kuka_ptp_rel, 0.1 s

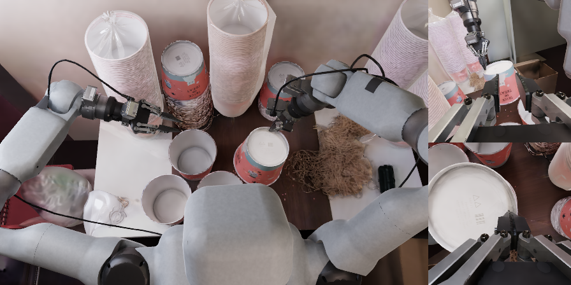R joints -87 -61 41 110 92 -17 -44, 402 -151 286, 3 33 -94, 96 -26 -6, 3. L joints 130 21 -88 -95 -83 -17 78, 376 121 405, -20 -95 -24, -96 24 -12, 22. Camera -45 26 1333, 37 0 -93, -4 -100 -1

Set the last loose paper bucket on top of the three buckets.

R: PTP_REL {A1 -0.23, A2 0.81, A3 -0.23, A4 -0.39, A5 0.04, A6 0.61, A7 -0.56}
R: GRIP(0.0)
L: PTP_REL {A1 0.00, A2 -0.08, A3 -0.14, A4 0.40, A5 -0.20, A6 -0.09, A7 -0.20}
L: GRIP(22.3)
